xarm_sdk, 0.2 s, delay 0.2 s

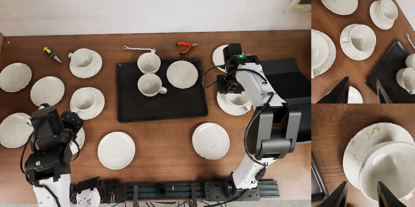R 390 -271 98, 8 -17 -98, -10 -98 16, 36. L 237 308 240, 64 16 -75, 66 -61 43, 35. Camera 31 24 920, 35 1 -94, -2 -100 -1
right.set_servo_cartesian([390.0, -270.6, 98.3, 170.6, -5.2, -4.8])
right.set_gripper_position(321)
left.set_servo_cartesian([237.4, 308.0, 239.7, 150.2, -30.0, 63.2])
left.set_gripper_position(313)

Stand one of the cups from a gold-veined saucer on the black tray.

right.set_servo_cartesian([386.9, -275.2, 62.4, 168.6, -0.1, -5.2])
right.set_gripper_position(327)
left.set_servo_cartesian([237.4, 308.0, 239.7, 150.2, -29.9, 63.1])
left.set_gripper_position(321)
